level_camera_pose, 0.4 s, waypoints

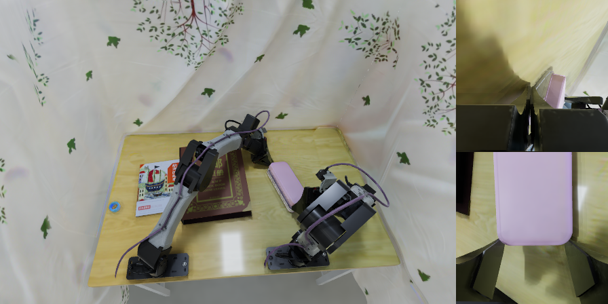R 247 868 351, -53 64 56, 85 45 28, 81. L 159 898 549, 75 66 -4, 66 -75 0, 0. Camera 908, -2 83 56, 100 3 0
R562717338447564556585545528081 L540724387575566496566425500000

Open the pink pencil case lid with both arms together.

R562714340434551555572564527080 L540724386575566495566425499000
